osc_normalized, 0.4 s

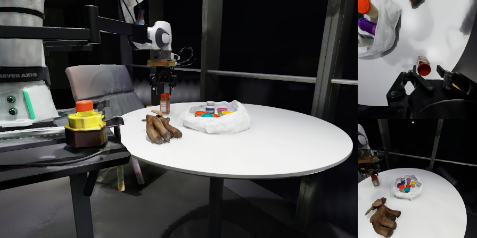R 548 374 107, -1 0 -100, -85 52 1, 68. Camera 95 -754 296, 42 87 -26, 90 -43 0

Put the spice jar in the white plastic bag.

[0.002, -0.001, -0.013, -0.006, 0.001, 0.001, 0.55]
